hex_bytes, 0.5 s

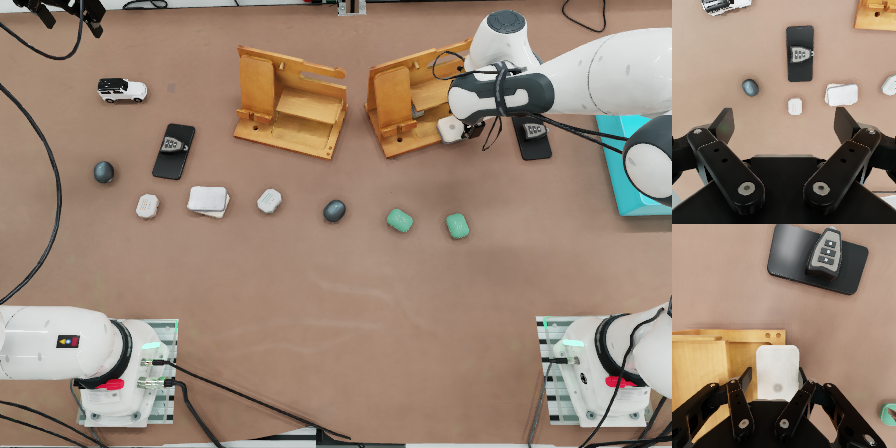R 291 1006 611, 0 100 0, 30 0 -95, 76. L -487 626 585, -6 100 -4, 97 5 -22, 88. Camera 1045, -3 95 32, 100 3 0

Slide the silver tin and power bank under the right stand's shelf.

8008057EA800800800239800800800800800800015
